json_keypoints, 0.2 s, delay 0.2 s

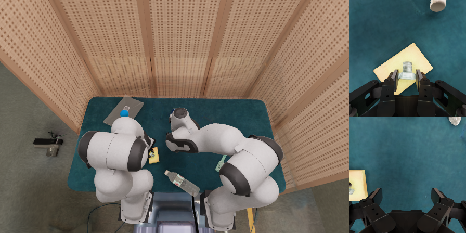R 333 28 143, 0 1 -100, 26 -97 -1, 85. L 254 199 49, -13 -31 -94, -94 35 2, 29. Camera -134 34 1268, 49 2 -87, 7 -100 2
{"right": {"points": [333.6, 26.9, 262.9, 319.7, 78.3, 143.3, 347.0, -22.7, 142.5]}, "left": {"points": [269.6, 236.6, 162.4, 230.6, 207.8, 49.8, 276.9, 190.5, 49.1]}}

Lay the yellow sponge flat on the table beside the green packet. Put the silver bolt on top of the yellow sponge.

{"right": {"points": [333.5, 26.9, 263.2, 319.6, 78.2, 143.5, 346.8, -23.1, 142.9]}, "left": {"points": [275.7, 234.8, 157.7, 226.9, 209.5, 45.3, 293.1, 183.4, 45.0]}}
